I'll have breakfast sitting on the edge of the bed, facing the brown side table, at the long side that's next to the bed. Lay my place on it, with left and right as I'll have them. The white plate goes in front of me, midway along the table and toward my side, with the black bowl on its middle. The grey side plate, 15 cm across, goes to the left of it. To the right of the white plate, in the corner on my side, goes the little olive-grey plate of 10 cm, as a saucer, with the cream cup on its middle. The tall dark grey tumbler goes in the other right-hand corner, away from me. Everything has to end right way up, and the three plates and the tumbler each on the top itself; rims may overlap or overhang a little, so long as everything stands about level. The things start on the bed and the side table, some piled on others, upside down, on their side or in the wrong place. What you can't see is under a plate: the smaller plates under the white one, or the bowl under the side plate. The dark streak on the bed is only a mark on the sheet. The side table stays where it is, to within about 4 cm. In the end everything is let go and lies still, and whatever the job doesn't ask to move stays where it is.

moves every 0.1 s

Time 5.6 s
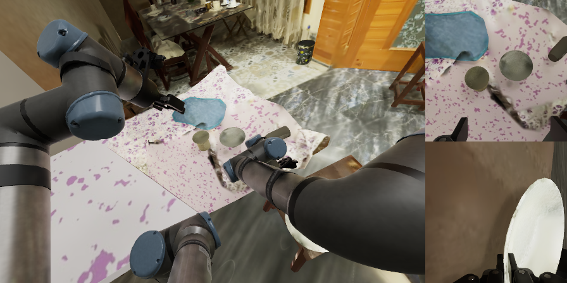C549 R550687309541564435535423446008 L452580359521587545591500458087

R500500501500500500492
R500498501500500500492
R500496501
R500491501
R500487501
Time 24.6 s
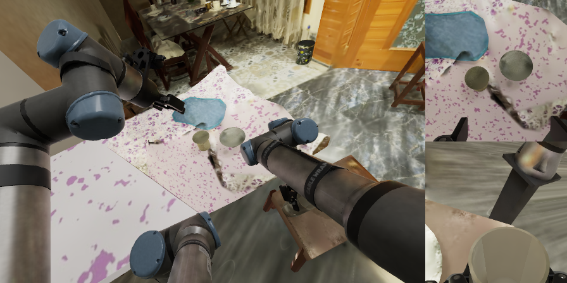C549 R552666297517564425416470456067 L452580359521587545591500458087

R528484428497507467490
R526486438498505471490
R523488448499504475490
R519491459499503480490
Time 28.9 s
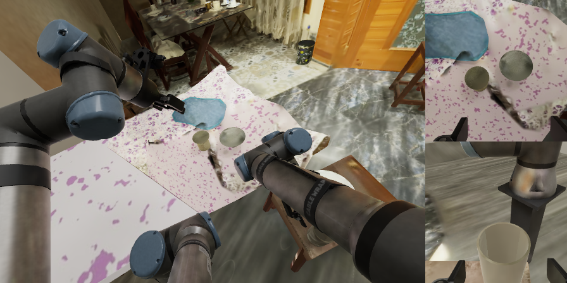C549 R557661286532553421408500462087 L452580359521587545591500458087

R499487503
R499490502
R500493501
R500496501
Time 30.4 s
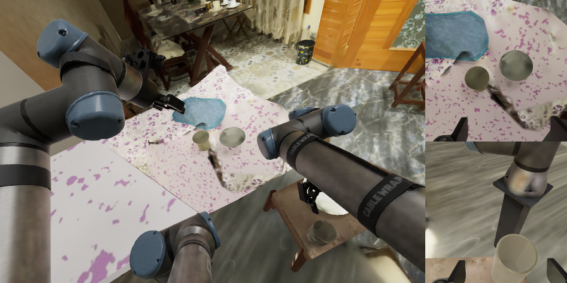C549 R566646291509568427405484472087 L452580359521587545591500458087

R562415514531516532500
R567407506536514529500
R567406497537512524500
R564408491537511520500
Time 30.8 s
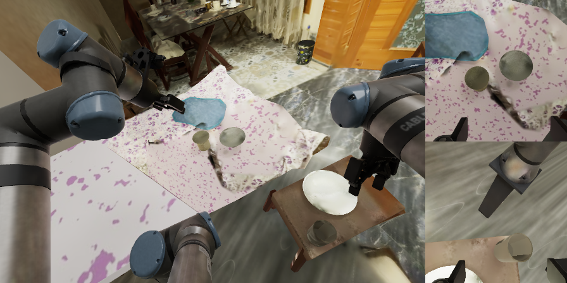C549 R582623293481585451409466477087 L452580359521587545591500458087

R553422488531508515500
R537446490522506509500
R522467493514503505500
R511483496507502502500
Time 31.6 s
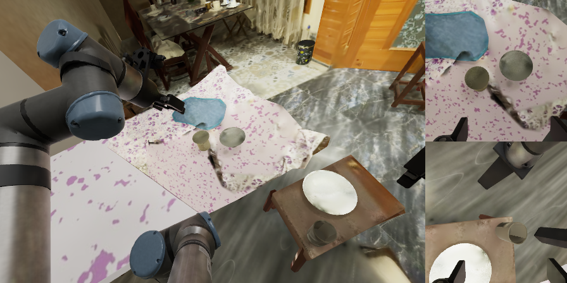C549 R593606290470592474411463475087 L452580359521587545591500458087

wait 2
L499503503499500499500
L496510513496500497500
L492522528492499493500
L487537544488498488500
L481553560483497484500
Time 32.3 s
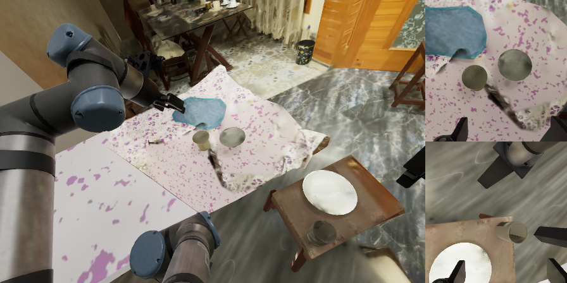C549 R593606290469592474411463475087 L451585365525588540591493458087

L475570572480496479500
L470587580476495475500
L466603583474493472500
L473583563480494478500
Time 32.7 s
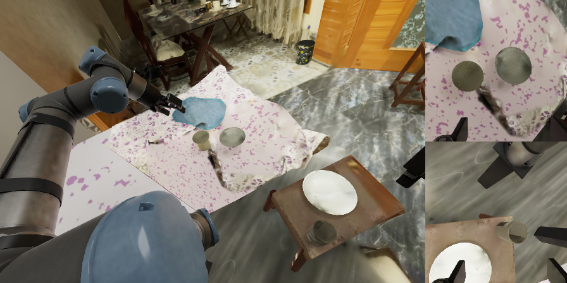C549 R593607290469592474411463475087 L444604383541588524588468466087

L472592560479493476500
L472600555479492475500
L470612554478490473500
L477591541482492478500
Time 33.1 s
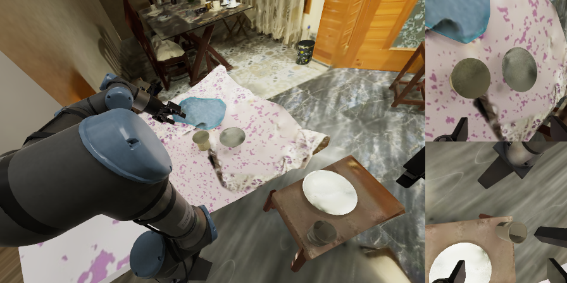C549 R593607290469592474411463475087 L438627397557581512581446479087

L478594536483491478500
L480592529483491479500
L482591525484491480500
L484583520486492482500
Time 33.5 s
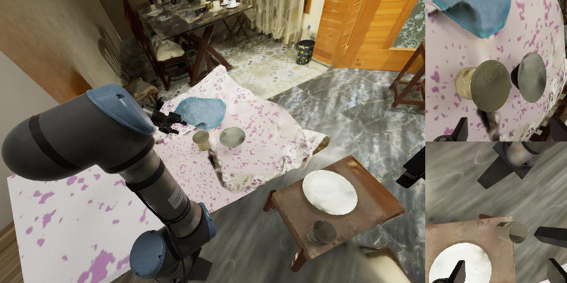C549 R593607290469591474411463475087 L434647404569573506573432492087

L488565514489493486500
L492543508493495491500
L495525505496497495500
L497513503498498497500
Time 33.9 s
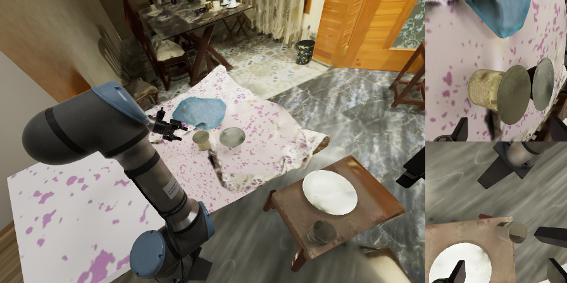C549 R593607290469591474411463475087 L431662407576565503565424502087

L499506502
L499503501
hold
hold
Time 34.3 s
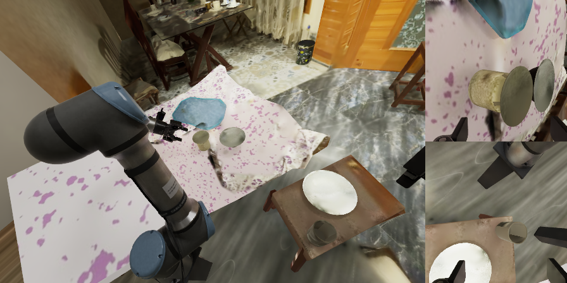C549 R593607290469591474411463475087 L431663407577564503564423503087

L500501501500500500460
L501502501500500500460
L503504501500500500460
L505505501
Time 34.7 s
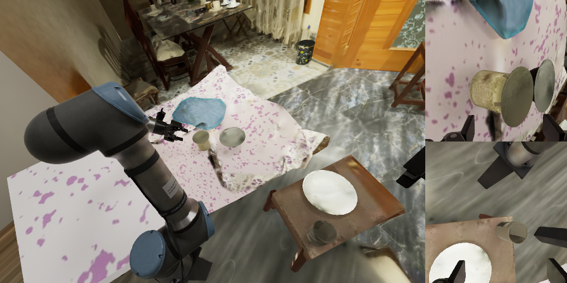C549 R593607290469591474411463475087 L431663407576564504564423503067

L507507501500500500460
L508508501500500499460
L508508501500500499473
L509509501500500499473
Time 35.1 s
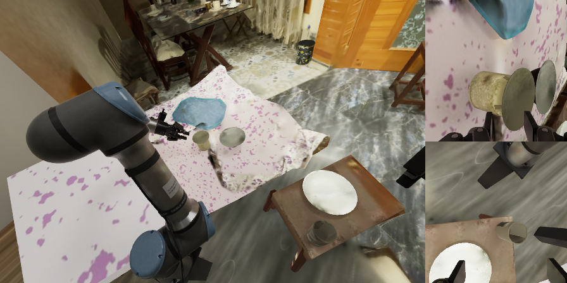C549 R593607290469591474411463475087 L432665408577564504564423503031

L510510501500500500482
L511511501
L512512500
L514514500
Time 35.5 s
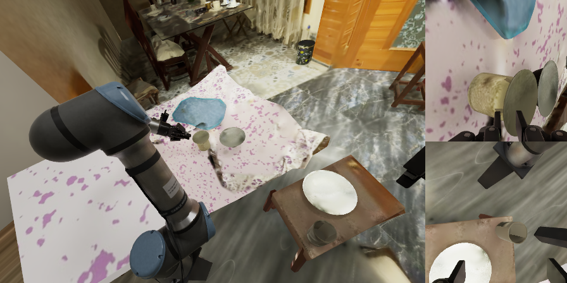C549 R593607290469591474411463475087 L435667408577564504564423503020

L515514500
L515515500
L513513500
L511511500
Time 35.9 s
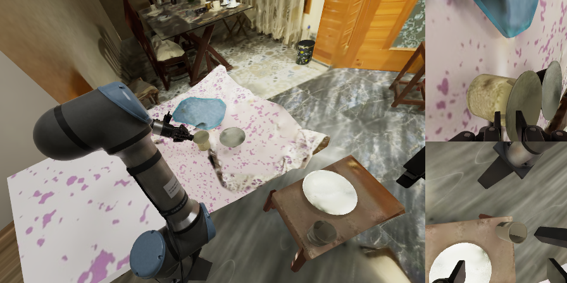C549 R593607290469591474411463475087 L438670408577564504564423503020

L508508500
L505505500
L503503500500500499480
L502501500500500499480
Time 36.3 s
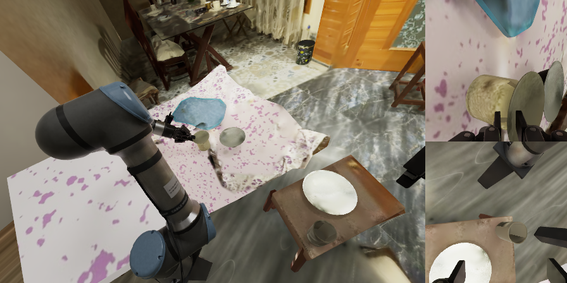C549 R593607290469591474411463475087 L439672408577564504564423503020

L502501500500500499480
hold
L501500499500500500492
L501501499499501500493
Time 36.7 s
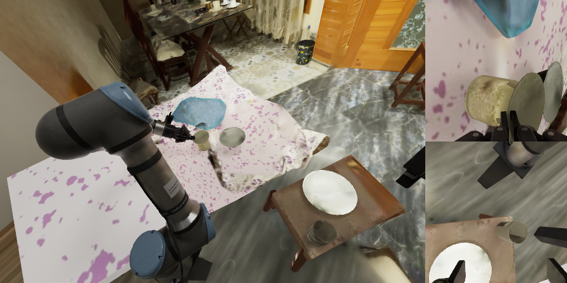C549 R593607290469591474411463475087 L439672408577564504564423503007

L501498499499501500493
L501496499499501500493
L502491499
L503487500
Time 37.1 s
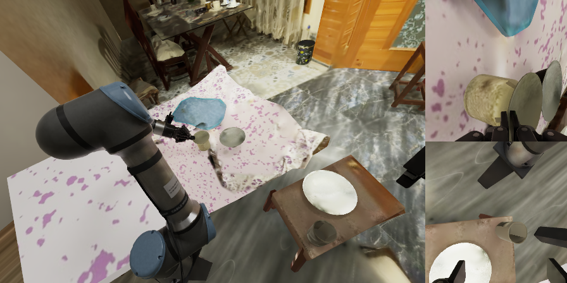C549 R593607290469591474411463475087 L440671408577563503563423503006

L503483500
L503480500
L502479500
L502478500
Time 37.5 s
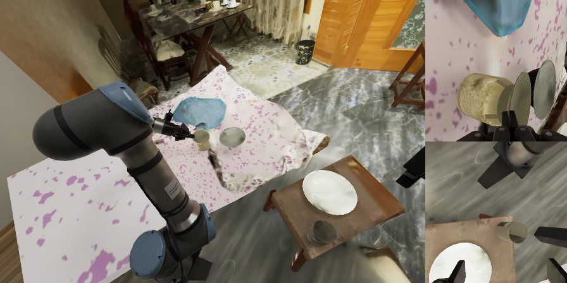C549 R593607290469591474411463475087 L440667408577564503563423503004

L501480500
L501483501
L500488501
L500492501
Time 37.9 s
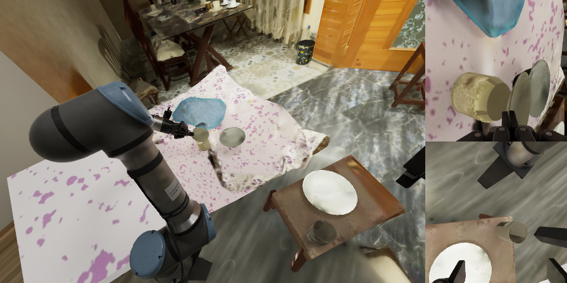C549 R593607290469591474411463475087 L440663408577564503564423503004

L500495500
L500497500
L500497500
L500498500
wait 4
L507500499501501500496
L527502495500505500496
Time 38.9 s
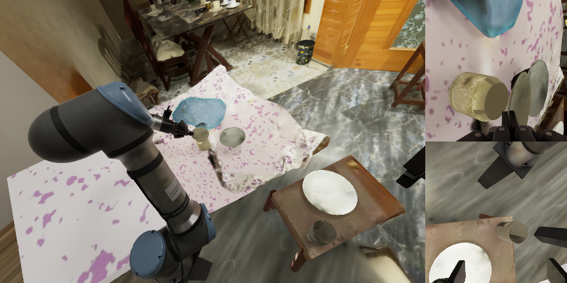C549 R593607290469591474411463475087 L440662408577564503564423503004

L557507487500512499496
L593512475500520499496
L626517459500528498496
L607515463499524498496
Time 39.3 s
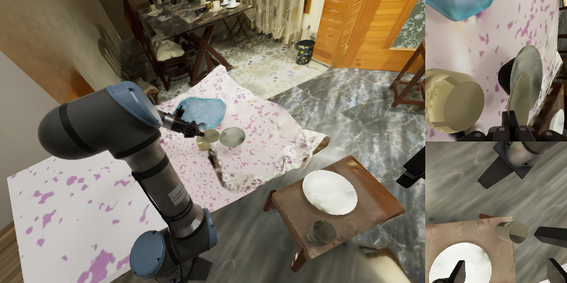C549 R593607290469591474411463475087 L460664403577563492563423493004

L624518446499529498496
L591514457499522498496
L611517437499528498496
L627520414498533497496
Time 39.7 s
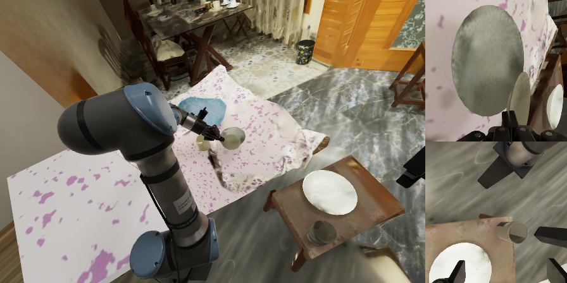C549 R593607290469591474411463475087 L486667391575562475559421481004

L605517425498528498496
L615519404498533498496
L582515426498524498496
L590517406498528498496
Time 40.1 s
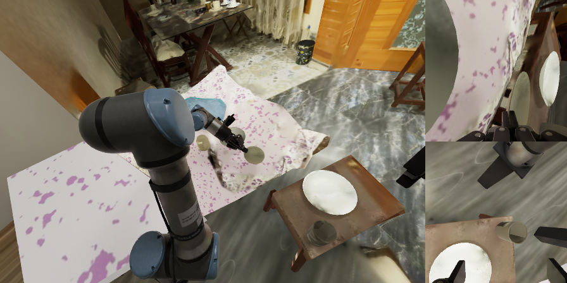C549 R593607290469591474411463475087 L512671371567560457551420468004

L591518390498531498496
L572515408498526499496
L570515398498527499496
L561514399498526499496
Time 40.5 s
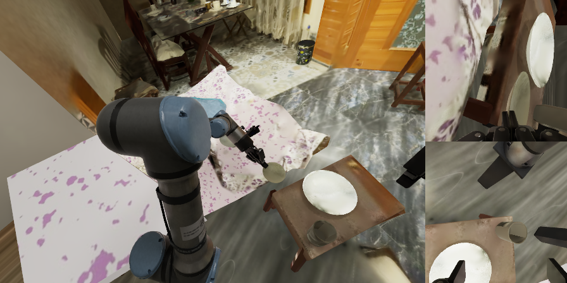C549 R593607290469591474411463475087 L531674348556559442541419458004

L552514403498525499496
L540512419498520499496
L525509444498514499496
L514506465499508500496
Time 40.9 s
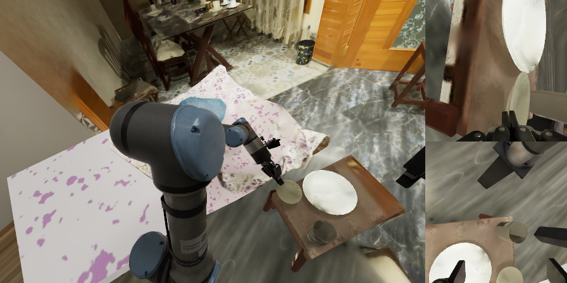C549 R593607290469592474411463475087 L541677328546557432533418453004

L507504481499504500496
L503503490
L501502495
L500502497
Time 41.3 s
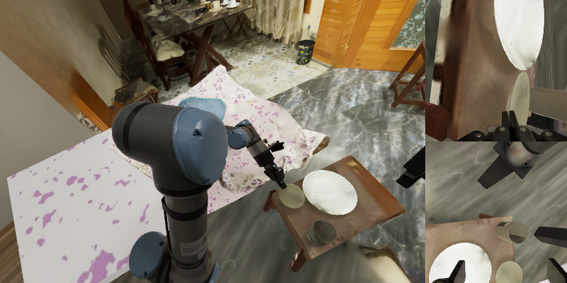C549 R593607290469591474411463475087 L542677325544557431532418452004

L500502498
L500502498
L500502498
L500501498
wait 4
L500502500
L500505501
L500510501
L500515500
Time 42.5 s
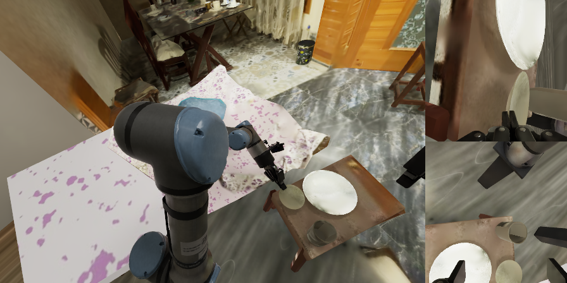C549 R593607290469591474411463475087 L542679325544557430532418452004

L500519500
L500521500499500499496
L500521500
L499521500
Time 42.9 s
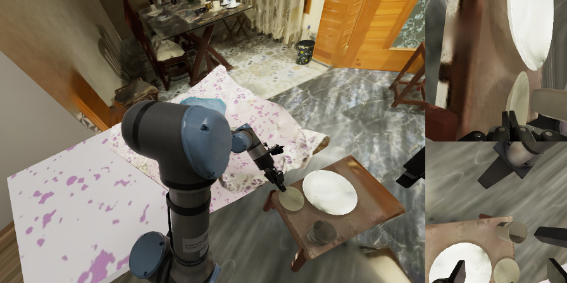C549 R593607290469591474411463475087 L542683324544556430531417453004

L499517501
L499513501
L499509501
L500505501
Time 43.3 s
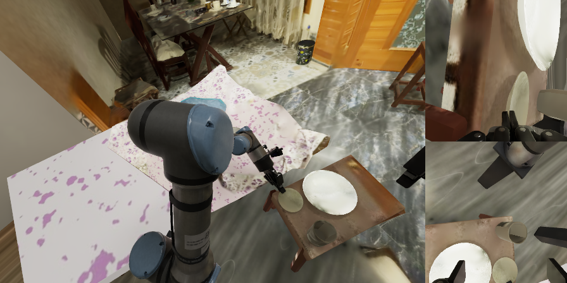C549 R593607290469591474411463475087 L542687324544556430531417453004

L500503501500500500514
L500502501500500500514
L499501501500500500514
L499501501500500500514
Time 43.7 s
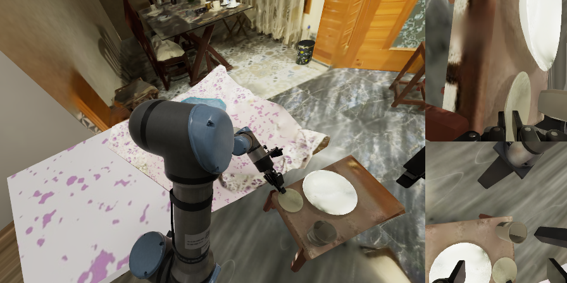C549 R593607290469591474411463475087 L542687324544556430531417453015

L498499503501500500506
L497499505
L494497509
L492496513
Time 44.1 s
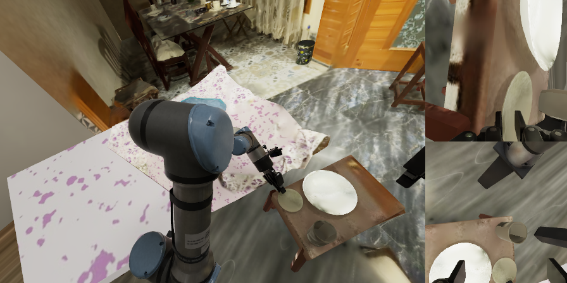C549 R593607290469591474411463475087 L542687325544556430531417453018

L491492515
L491489516
L493485513
L494482511
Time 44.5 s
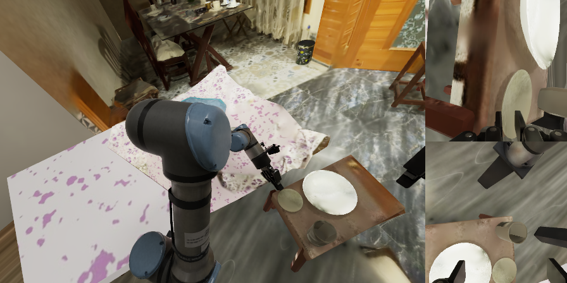C549 R593607290469591474411463475087 L540685328544556430531417453018

L496479508
L497477506
L498476504
L499476503
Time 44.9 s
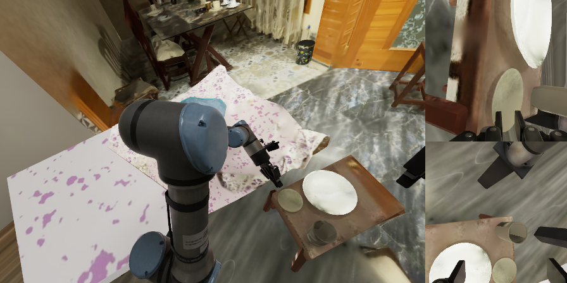C549 R593607290469591474411463475087 L539680329544556430531417453018

L499476502
L499476502
L500479502
L500482502
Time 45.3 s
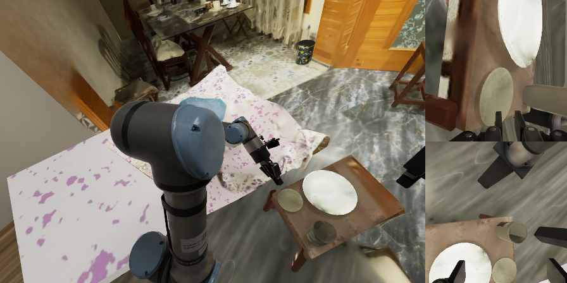C549 R593607290469591474411463475087 L539675329544556430531417453018

L500487502
L500492502
L500495502
L500497502
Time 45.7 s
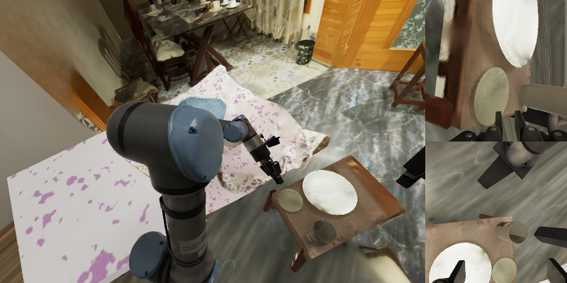C549 R593607290469591474411463475087 L539673329544556430531417453018

L500498502
L499498501
L499498501
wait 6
L497500512500499500500
L487499544500494500500
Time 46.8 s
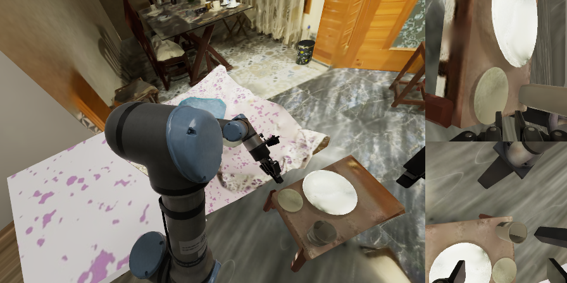C549 R593607290469591474411463475087 L539672331544557431531418453018

L468497590501487501500
L440495638501480501500
L445496621501482501500
L455497591501486501500
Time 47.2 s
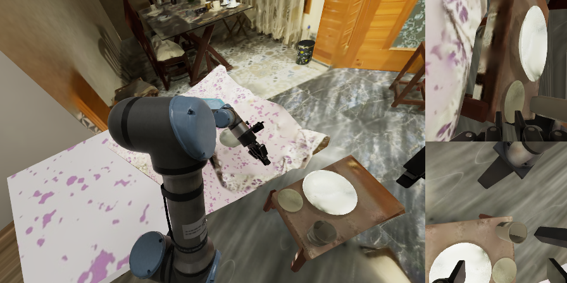C549 R593607290469591474411463475087 L529671356553557437537418456018

L433496608501483501500
L401495632501478501500
L411496614501481501500
L429497585501486501500
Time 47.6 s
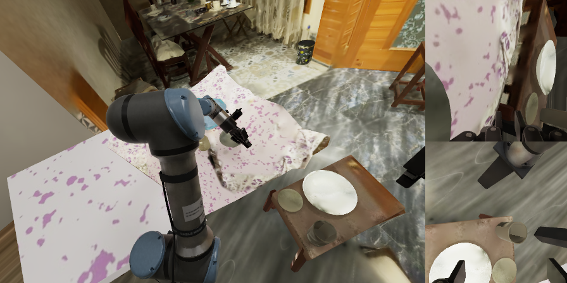C549 R593607290469591474411463475087 L512670383561559446544419462018

L409496591501483501500
L388496596501481501500
L403497580500484501500
L396497577500483501500
